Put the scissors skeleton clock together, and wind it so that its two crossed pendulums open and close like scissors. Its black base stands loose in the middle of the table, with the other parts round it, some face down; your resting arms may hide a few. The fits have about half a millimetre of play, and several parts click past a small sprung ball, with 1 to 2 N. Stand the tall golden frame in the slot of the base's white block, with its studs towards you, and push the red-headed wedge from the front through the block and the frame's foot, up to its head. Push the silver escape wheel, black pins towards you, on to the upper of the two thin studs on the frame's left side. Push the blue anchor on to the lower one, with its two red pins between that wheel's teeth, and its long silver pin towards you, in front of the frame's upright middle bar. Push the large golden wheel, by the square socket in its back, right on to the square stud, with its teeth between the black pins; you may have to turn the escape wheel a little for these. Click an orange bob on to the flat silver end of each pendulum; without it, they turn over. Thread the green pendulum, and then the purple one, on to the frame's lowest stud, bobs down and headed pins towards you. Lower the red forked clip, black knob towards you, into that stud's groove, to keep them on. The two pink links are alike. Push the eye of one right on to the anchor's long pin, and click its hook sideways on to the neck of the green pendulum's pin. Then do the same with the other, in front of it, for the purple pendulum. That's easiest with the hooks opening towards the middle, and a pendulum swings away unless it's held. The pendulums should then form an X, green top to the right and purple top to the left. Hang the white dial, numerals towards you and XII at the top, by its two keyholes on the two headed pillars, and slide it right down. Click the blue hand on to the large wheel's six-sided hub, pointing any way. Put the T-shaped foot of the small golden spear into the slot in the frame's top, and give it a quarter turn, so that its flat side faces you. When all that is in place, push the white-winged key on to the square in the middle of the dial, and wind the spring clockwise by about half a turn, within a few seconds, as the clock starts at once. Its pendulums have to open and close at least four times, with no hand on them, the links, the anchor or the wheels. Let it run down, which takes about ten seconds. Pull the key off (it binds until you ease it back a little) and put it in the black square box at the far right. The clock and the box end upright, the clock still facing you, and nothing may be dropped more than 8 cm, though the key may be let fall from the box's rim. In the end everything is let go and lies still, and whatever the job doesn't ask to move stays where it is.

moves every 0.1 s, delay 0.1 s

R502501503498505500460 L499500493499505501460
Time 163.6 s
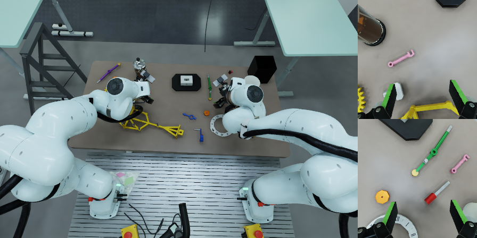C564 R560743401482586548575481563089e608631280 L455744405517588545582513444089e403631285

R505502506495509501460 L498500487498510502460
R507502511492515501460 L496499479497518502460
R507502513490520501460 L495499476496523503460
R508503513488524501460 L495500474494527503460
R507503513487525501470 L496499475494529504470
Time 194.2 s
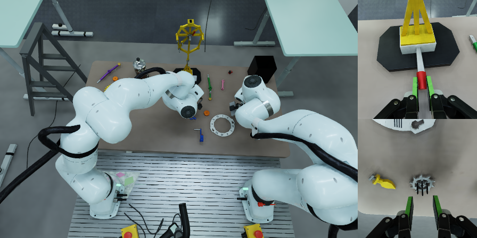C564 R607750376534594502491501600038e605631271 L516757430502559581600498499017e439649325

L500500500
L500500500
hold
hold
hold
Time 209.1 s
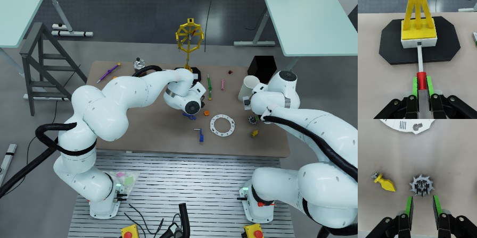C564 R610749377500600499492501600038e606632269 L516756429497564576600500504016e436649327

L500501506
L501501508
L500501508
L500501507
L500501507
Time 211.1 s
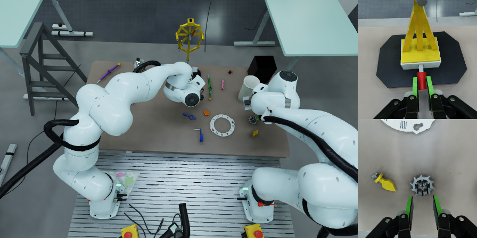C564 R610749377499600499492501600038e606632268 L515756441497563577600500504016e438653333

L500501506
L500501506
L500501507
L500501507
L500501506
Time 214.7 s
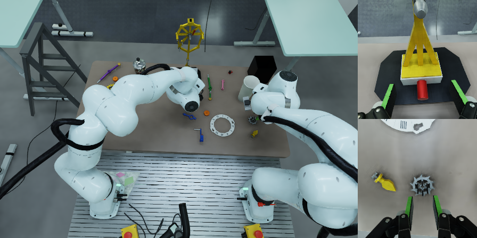C564 R610749377499600499492501600038e606632268 L515756450496545589600501504089e442657334

L499504514
L503502505
L502501505
L501503504499500500460
L500502503499500500460
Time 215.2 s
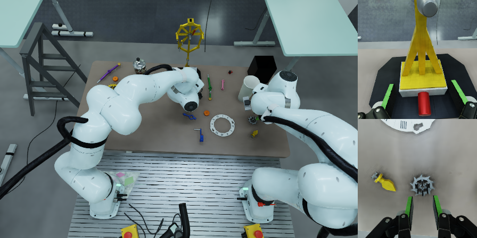C564 R610749377499600499492501600038e606632268 L515757454496543590600500504087e443660336

L500501502499500500460
L500502501500500500460
L500502501500500501460
L500502501500500501460
L500502501500500501460
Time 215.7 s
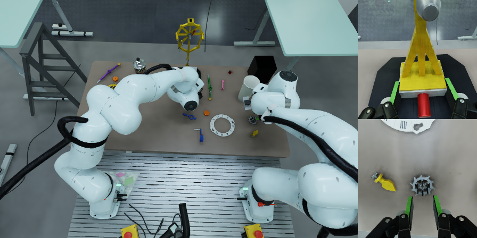C564 R610749377499600499492501600038e606632268 L515757454496544590600500504073e443660336

L500502501
L500502501
L500502501
L500501498500500500490
L500501494499501500490
L500501487
L499501480
L499501474500502500490
L500500500500500500490
L500500500
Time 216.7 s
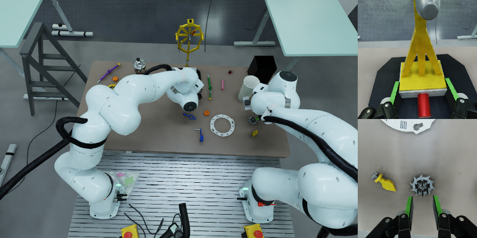C564 R610749377499600499492501600038e606632268 L514757450498544590600500503073e443659336

L502500510
L501500511
L500500508
L500500507
L500500505
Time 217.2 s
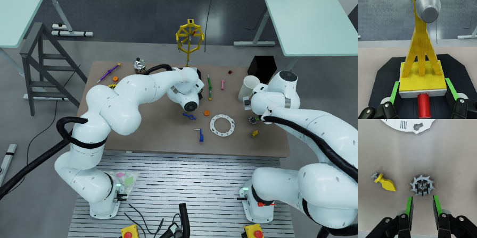C564 R610749377499600499492501600038e606632268 L515757453497544590600500504073e443659336

L499500504
L499500504
L500498506
L500497508
L500496507
L500495505
L500495499501501500490
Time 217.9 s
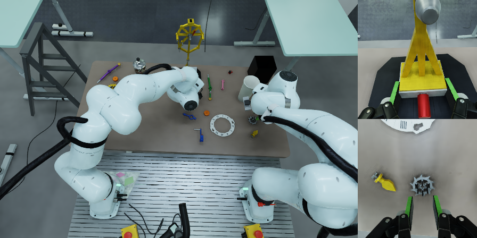C564 R610749377499600499492501600038e606632268 L515757453497545589600500504073e443659336

L500495494
L499495490
L499495486501501500490
L500495485
L501495486501502500490
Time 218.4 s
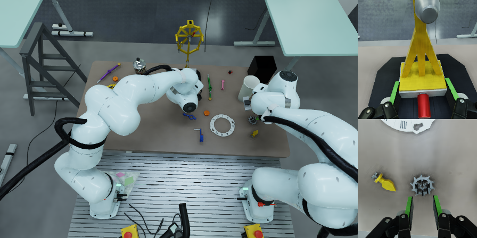C564 R610749377499600499492501600038e606632268 L514757450498544590600500503073e443658334

L501495486
L501495487
L502495490
L502495492
L502495492
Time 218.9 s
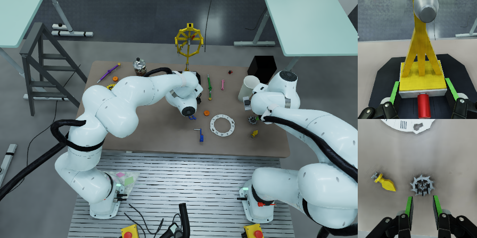C564 R610749377499600499492501600038e606632268 L514757445499544590600500501073e442655332

L502495490
L502495491
L502496494500501500490
L502497496
L502498496
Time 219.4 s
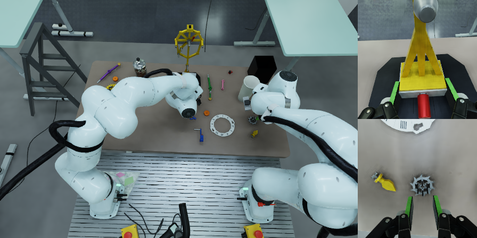C564 R610749377499600499492501600038e606632268 L514757443499544590600500501073e442654331

L502499496
L502499496
L502499497
L502499497
L502499497
L502499497
L502499497
L502499497
L502499497
L502499497500501500516
L502499497500501500516
L502499497500501500516
L501499498500500499511
L498500502
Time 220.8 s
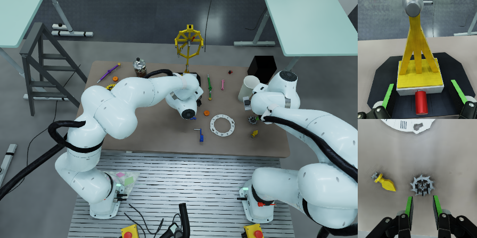C564 R610749377499600499492501600038e606632268 L515757442500544590600500500089e442654331

hold
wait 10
L500499495
L500499491501500501500
L499498487
L498497486502499500500
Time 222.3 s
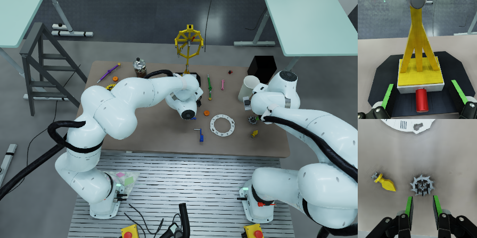C564 R610749377499600499492501600038e606632268 L515757440500544590600500500089e442653330

L498498487
L498498488502500501500
L499498488
L498498488502499500500
L498498492
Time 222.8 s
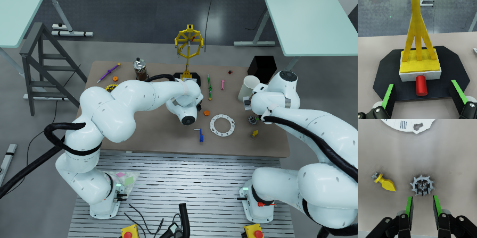C564 R610749377499600499492501600038e606632268 L514757434500542591600500500089e442651327

L498499497
L499499500500500500460
L499499500500500500460
L500499500500500500460
L500499500500500500460
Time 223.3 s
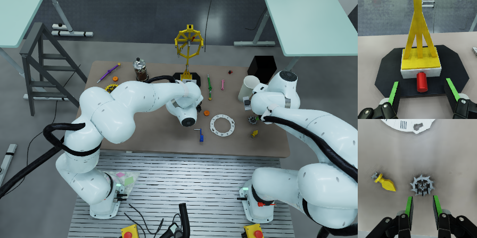C564 R610749377499600499492501600038e606632268 L514757434499541591600500501065e442651326

L500499500500500500460
L499499499500500500460
L499500499500500500460
L499500499500500500466
L500500500500500500477
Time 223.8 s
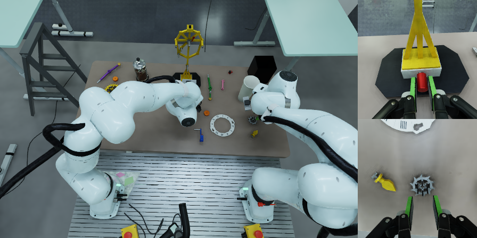C564 R610749377499600499492501600038e606632268 L514756433499541591600500501017e442651326

L500500500500500500483
L500500500500500500483
L500500500500500500483
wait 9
L500499500
L500499501
L500499502
L500499503
L500499504
L500500504
L501500503
L501500503
L500500503
L500500503
L500500503
L501500503
L501500503
R500512500 L501500503
R499524500 L500500503
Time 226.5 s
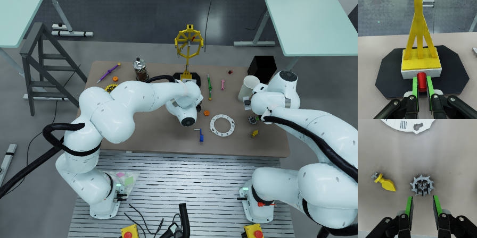C564 R610750376499600499492501600038e606632270 L514756434499541591600500501017e441651326

R499529501 L500500503
R499524502 L500500503
R500513502 L500500503
R500510501 L500500503
R500506501 L500500503
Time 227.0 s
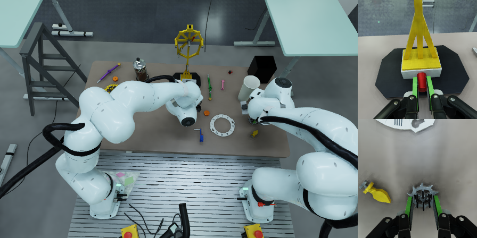C564 R610761377499600500492500600038e607631276 L514756434499541591600500501017e441651326

R500505500 L500500503
R500503500500500499462 L500500503
R500502501500500499462 L500500503
R499501501500500499466 L500500503
R499501501500500500475 L500500503
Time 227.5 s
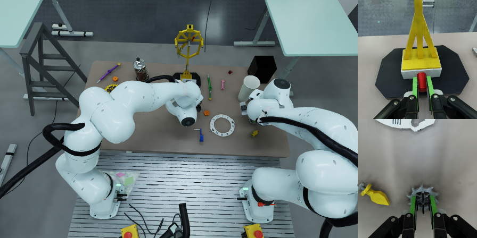C564 R610762376500600500491500600024e607631277 L514756434499541591600500501017e441651326

R500501501500500500476 L500500503
R500501501500500500476 L500500503
L500500503
L500500503
L500500503
L500500503
L500500503
L500500501500500500514
L500500500500500500509
R500494500 L500500499500500500509
R499486500
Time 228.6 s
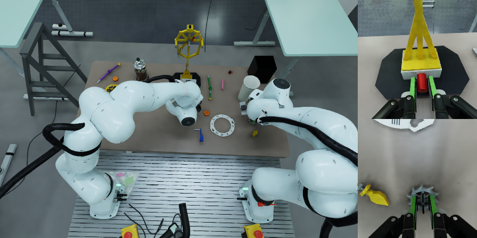C564 R610762377500600500491500600024e607631276 L514756434499541591600500501025e441651326

R498474500 L500499493
R497467499 L500498487
R487467500500501496490 L500495479
R477470501500502493490 L499495474
R460470504502503488490 L492494476
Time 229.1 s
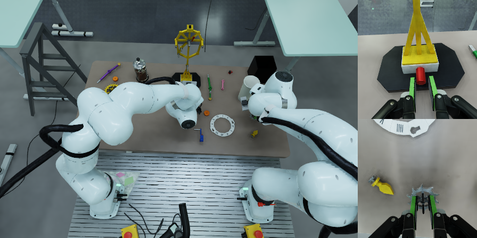C564 R605748378505600500493500600024e605632269 L514755427500541591600500500025e439648323

R452468505504504486490 L484493480
R445467506509505483490 L470491487
R445467507512506482490 L462490490
R446467510518506482490 L449488493
R446467512521507483490 L443486493
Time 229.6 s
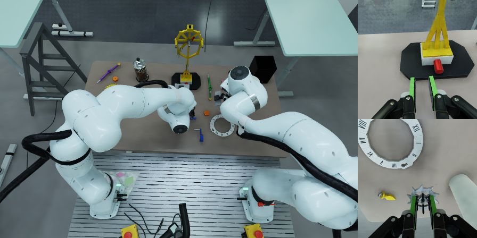C564 R577732383533593517499483599024e599633267 L499750422499541591600500501025e431640314

R448469517526506487490 L439485493
R450469521528504490490 L440486493
R454471524531502494490 L440486494
R455474525532501498490 L440486494
R459476527532498502490 L447487494
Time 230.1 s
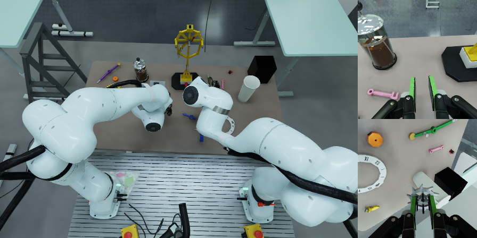C564 R550717394548567556499436577024e591634269 L467742421499541591600500501025e416633302

R460476528531496505490 L454489494
R461476529530494508490 L469493496
R461476529529493510490 L477496497
R461476531528491513490 L491499498
R460476531527490514490 L497501498
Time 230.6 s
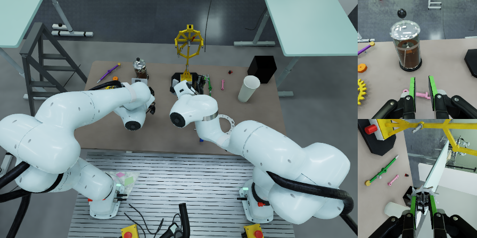C564 R529705409531535588507406534024e581637271 L451738420499541591600500501025e408631294

R458476532525488516490 L501500498
R457475533523486517490 L501500498
R461478530518487514490
R466480526514489511490
R476486523510492508490
